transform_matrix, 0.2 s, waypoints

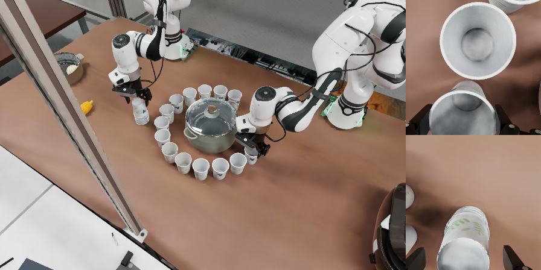R 523 -345 120, 0 -1 -100, 35 -94 1, 89. L 453 239 74, 1 1 -100, -17 -99 -1, 72. Camera 1142 422 1090, -51 -33 -80, -53 85 -1
right matrix: 0.935 0.355 -0.004 0.523 0.354 -0.935 -0.011 -0.345 -0.008 0.009 -1.000 0.120; gripper: 0.089
left matrix: 0.985 -0.170 0.008 0.453 -0.170 -0.985 0.007 0.239 0.007 -0.008 -1.000 0.074; gripper: 0.072

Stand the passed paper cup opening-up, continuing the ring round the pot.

right matrix: 0.935 0.354 -0.003 0.524 0.354 -0.935 -0.010 -0.345 -0.006 0.008 -1.000 0.119; gripper: 0.090
left matrix: 0.985 -0.171 0.005 0.456 -0.171 -0.985 0.006 0.236 0.004 -0.007 -1.000 0.072; gripper: 0.032
